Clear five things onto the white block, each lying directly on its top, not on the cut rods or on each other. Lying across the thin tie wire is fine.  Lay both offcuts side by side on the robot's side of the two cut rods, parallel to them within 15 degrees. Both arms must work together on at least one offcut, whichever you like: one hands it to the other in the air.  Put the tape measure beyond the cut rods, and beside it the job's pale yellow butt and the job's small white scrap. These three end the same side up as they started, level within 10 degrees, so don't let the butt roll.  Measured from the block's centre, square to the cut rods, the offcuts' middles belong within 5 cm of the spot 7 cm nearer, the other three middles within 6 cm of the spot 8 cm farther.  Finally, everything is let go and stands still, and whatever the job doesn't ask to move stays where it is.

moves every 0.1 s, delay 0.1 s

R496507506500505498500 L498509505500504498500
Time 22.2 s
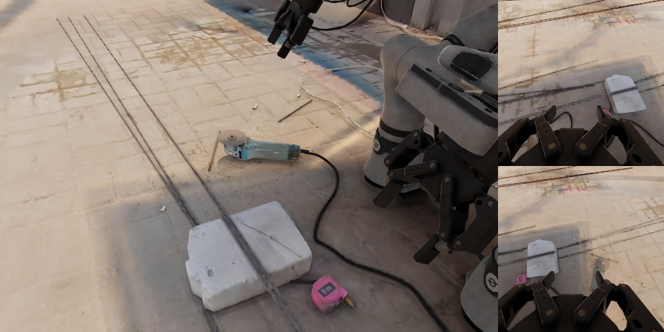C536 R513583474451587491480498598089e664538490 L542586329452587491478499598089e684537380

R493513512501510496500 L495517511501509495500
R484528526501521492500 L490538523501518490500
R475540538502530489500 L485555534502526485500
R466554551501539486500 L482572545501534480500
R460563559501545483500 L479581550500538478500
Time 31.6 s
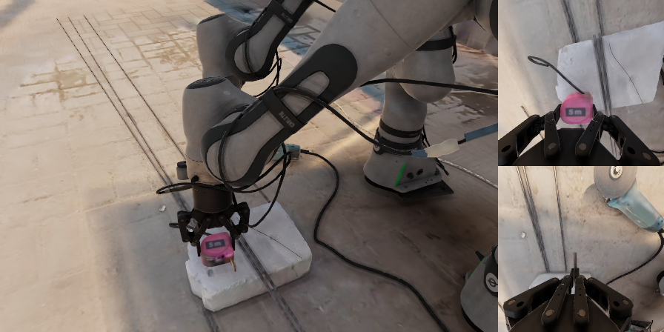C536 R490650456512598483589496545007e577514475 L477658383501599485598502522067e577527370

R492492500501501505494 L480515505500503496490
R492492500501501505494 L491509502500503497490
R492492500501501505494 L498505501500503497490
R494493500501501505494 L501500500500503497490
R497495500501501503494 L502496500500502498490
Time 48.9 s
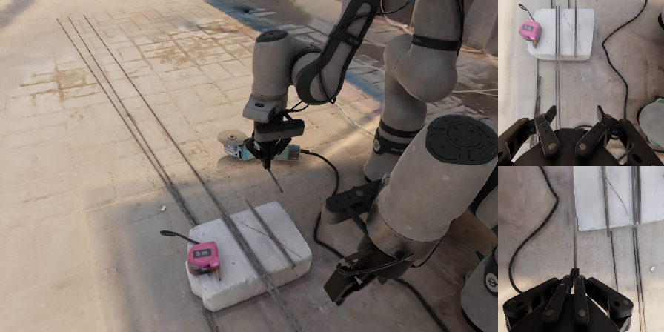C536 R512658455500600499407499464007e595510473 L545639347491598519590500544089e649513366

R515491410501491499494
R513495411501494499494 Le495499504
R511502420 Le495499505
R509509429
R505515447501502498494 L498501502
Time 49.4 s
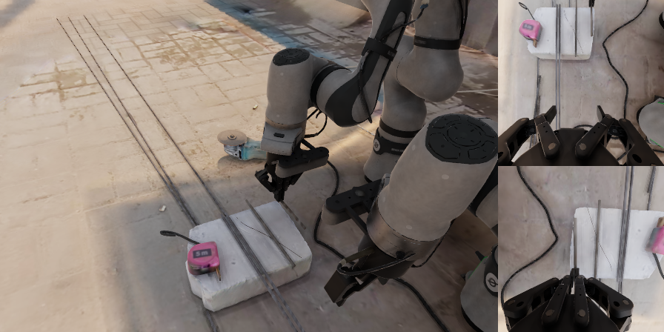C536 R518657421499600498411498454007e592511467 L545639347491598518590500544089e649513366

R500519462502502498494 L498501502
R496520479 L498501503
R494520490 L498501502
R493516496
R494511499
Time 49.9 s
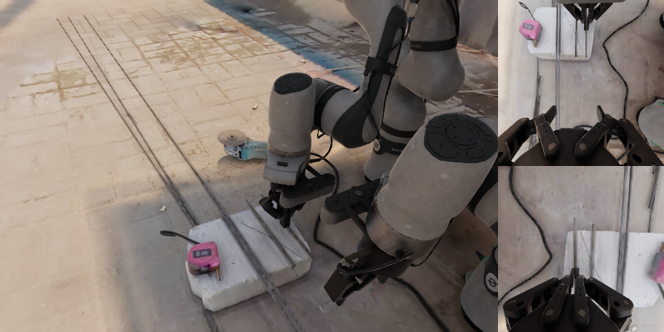C536 R520665411502600498411501455007e582514463 L545640348491598518589499545089e648513367

R494505501502501502494
R493500503502501502494
R493498504502501503494 L498499499
R493497504502501503494 L498499499
R494497504502501502494 L498499499
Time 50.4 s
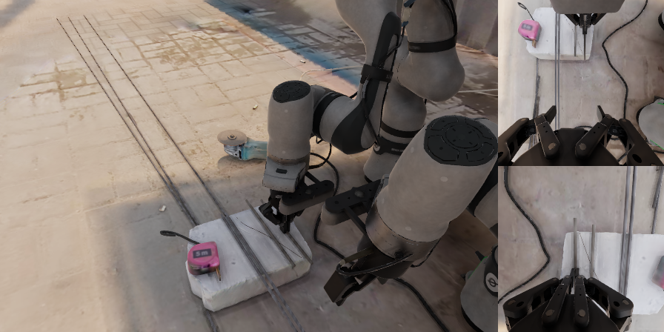C536 R519667410502600498411501455007e579515462 L545640347491598519590499544089e648513367

R494497505502501502494
R495497504
R496498503
R499498502
hold
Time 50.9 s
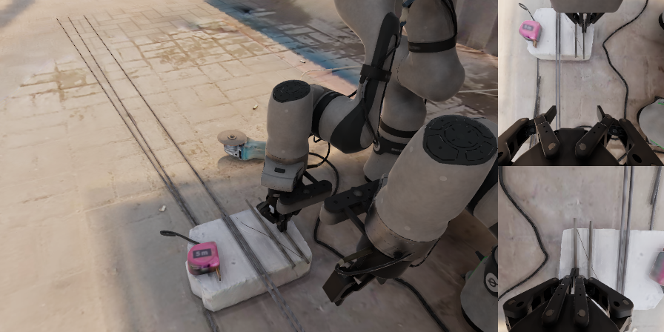C536 R518666411500600499410500456007e579515462 L545640347491598519590499544089e648513367

R501498500
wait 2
R501499502
R501499502
R501499502
R501499501
R501499501
R501499501
hold
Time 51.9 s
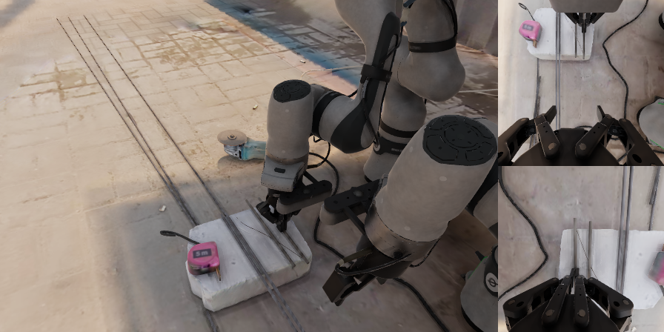C536 R518666411500600500410500456007e579515462 L545640347491598519590499544089e648513367

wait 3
R501503500
R501505500
R501505500
R501505500
R501505500500500500514
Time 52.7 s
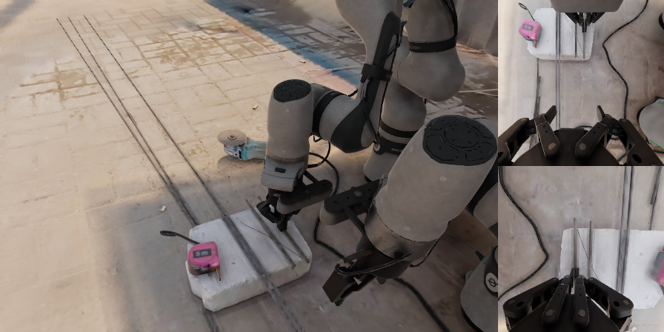C536 R518666411500600500410500456007e580515462 L545640347491598519590499544089e648513367

R500505500500501500511
R500504499500501500511
R500504499
R499493499
R498483499
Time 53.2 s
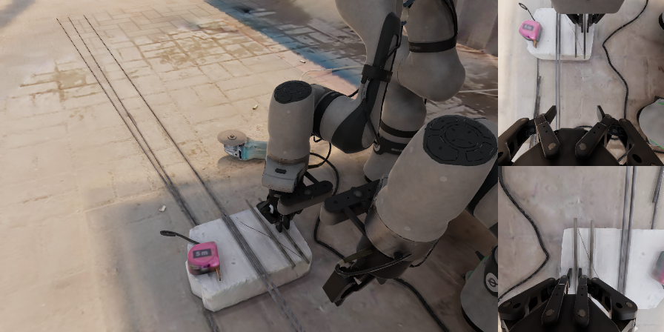C536 R518666412500600501410500456018e581514462 L545640347491598519590499544089e648513367

R490472502
R483462506
R463462516499505499500
R446466525499509499500
R429478533499515499509
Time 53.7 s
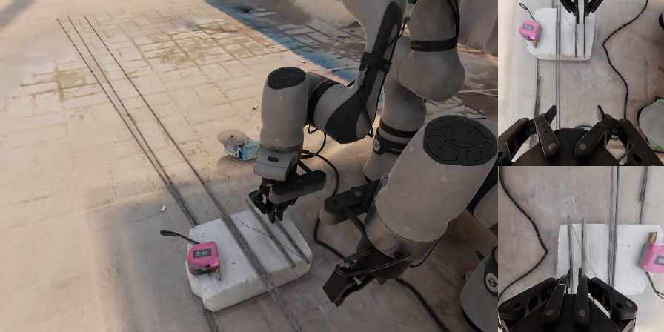C536 R510657415498600501408499460018e581514464 L545640347491598519590499544089e648513367

R418490536498518498509
R412503537498520497516
R409513536499522497509
R408521534499524496517
R407525532500524497509
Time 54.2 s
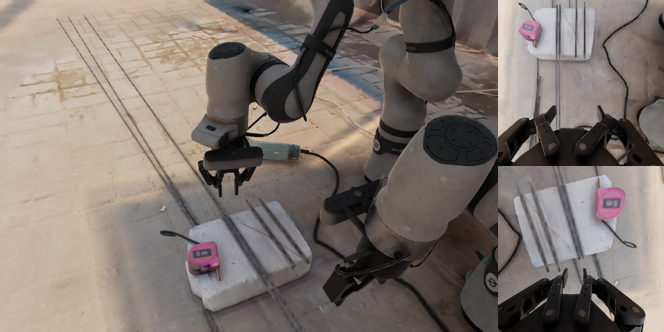C536 R476655433497600500401498489042e567520467 L545640347491598519590499544089e648513367

R407529531500523497512
R406532531500522497500
R413538529499519497500
R420544526499517497500
R439549517499511497500
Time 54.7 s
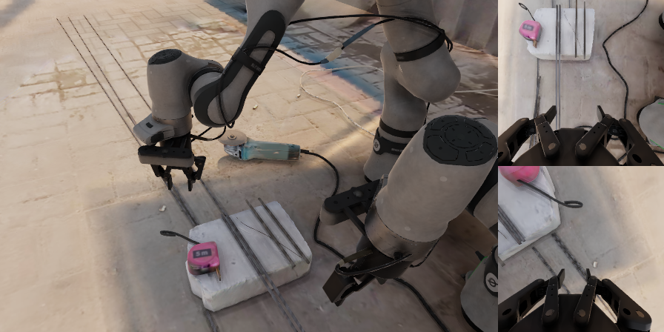C536 R448665446498600501401498513050e548532467 L545640347491598519590499544089e648513367

R455552509498506497500
R473545501498503498500
R484536497498502498500
R490521496
R492509496
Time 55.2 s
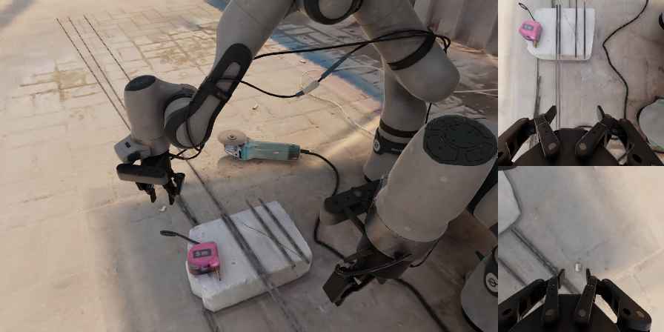C536 R439681449500600502402500518050e536546467 L545640347491598519590499544089e648513367

R494502496
R495500496
R498501497
R500502497
R501503497
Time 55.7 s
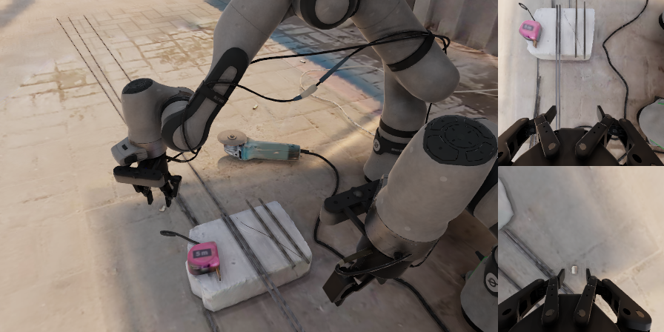C536 R437681449500600501402499519050e534548467 L545640347491598519590499544089e648513367

R502502497
R502501498
R501499498
hold
hold
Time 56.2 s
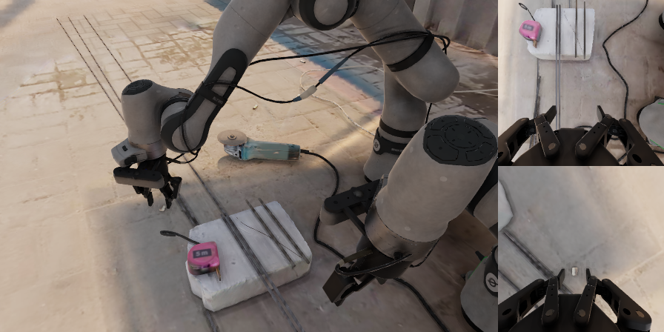C536 R437681448500600500402500520050e534549467 L545640347491598519590499544089e648513367

hold
hold
hold
hold
hold
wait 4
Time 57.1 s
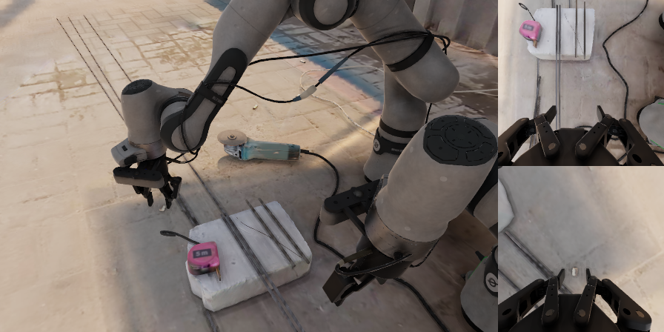C536 R437681448500600500402500519050e534549467 L545640347491598519590500544089e648513367

R501504502500503500500
R502508502500506500500
R503510503500509500500
R503513504501511500500
R502511504501509501500
R501509504501506501500
R499506503501504502500
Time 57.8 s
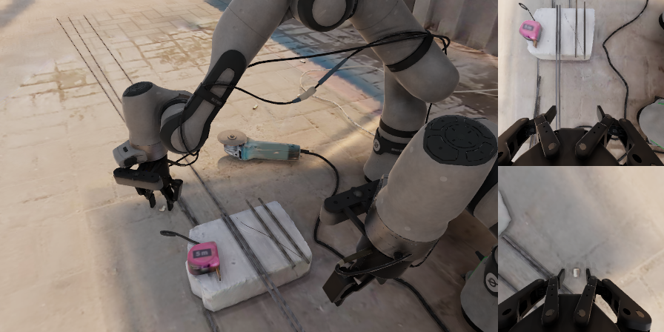C536 R439684448502600499404502527050e534550467 L545640347491598519590500544089e648513367

R499505503502503502500
R498505503502503502500
R498505503502503502500
R498505503502502502460
R499504502501501502460
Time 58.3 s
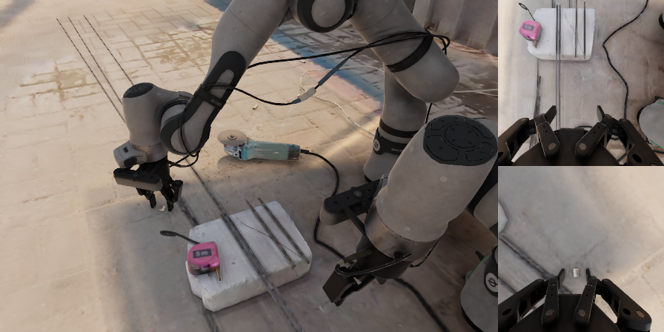C536 R438685449501600499404501529042e533550467 L545640347491598519590500544089e648513367

R500502501501500501460
R501501500501500500464
R502497501501500500474
R503496501501499500484
R503495502501499500489
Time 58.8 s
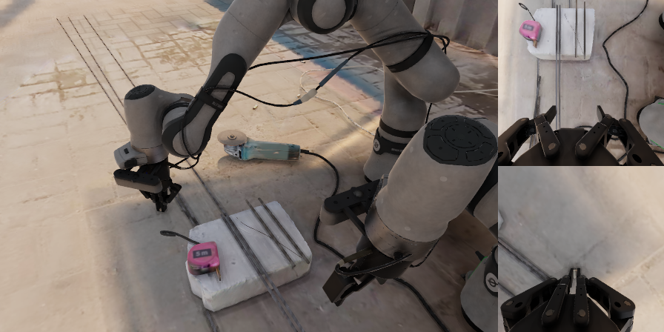C536 R438685448500600499404500529012e533550466 L545640347491598519590500544089e648513367

R503495502501499500489
R503495502500499500489e500500501
R503495502e500500501
R503495502e500500501
R503495502e500500501
R502495501e500500501
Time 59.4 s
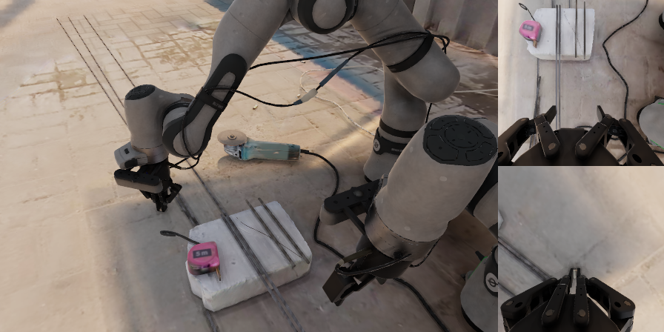C536 R438685448500600500404500529012e534550466 L545640347491598519590500544089e648513367

R502496501e499501501
R501498501e498503501
Re497504501
Re497505501
Re496506500
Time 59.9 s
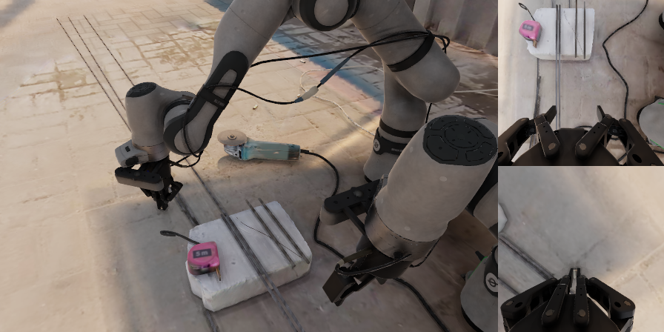C536 R439684449500600500404500529012e534549466 L545640347491598519590500544089e648513367

Re496506500
Re496506500
Re497506500
hold
R501491496
R503482494
R515469481500501500490
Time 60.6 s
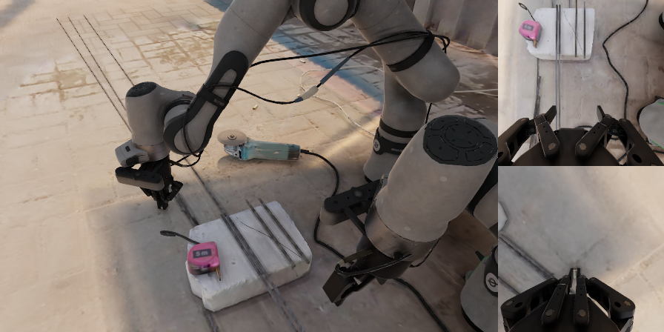C536 R438683449499600500404500529012e536547466 L545640347491598519590500544089e648513367

R529458469500502499490
R547449452501505498490
R560444441501508498490
R569444435501510498490
R573446435501512499490
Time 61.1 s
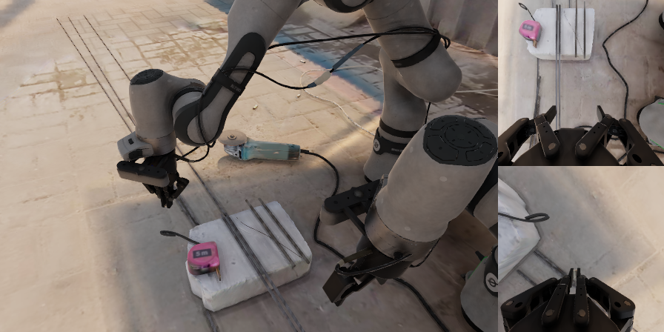C536 R452665429499600499406499533012e547535461 L545640347491598519590500544089e648513367

R573453439501513499490
R570459442501513499490
R562474451501513499490
R553486458501512499490
R538504472501510499490
